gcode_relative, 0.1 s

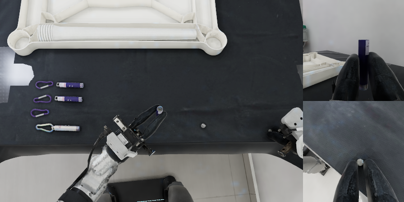R 224 -353 12, 46 33 -82, 57 -82 -1, 8. L 277 -50 134, 55 -76 35, -81 -59 1, 12. Camera 149 -8 719, 26 -5 -96, -11 -99 3

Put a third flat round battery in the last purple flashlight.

T1 G91 G1 X-0.3 Y-0.6 Z5.2 A0.0 B0.0 C0.0 S5.0
T2 G91 G1 X0.0 Y0.0 Z0.0 A0.0 B0.0 C0.0 S0.0
